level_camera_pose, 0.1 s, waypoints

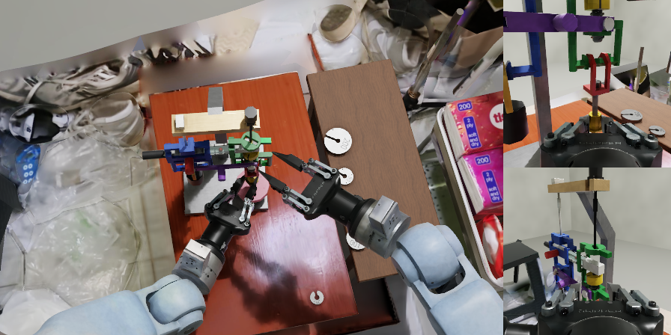R 31 1080 342, -78 25 57, 59 0 81, 38. L 1 1240 368, 44 26 86, 89 -1 -45, 18. Camera 1352, 0 95 30, 100 0 0
R508770336422525557559500581038 L500810342544526586589499455018

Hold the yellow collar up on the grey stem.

R508770335422526557559500581038 L500809342545527585588500453000
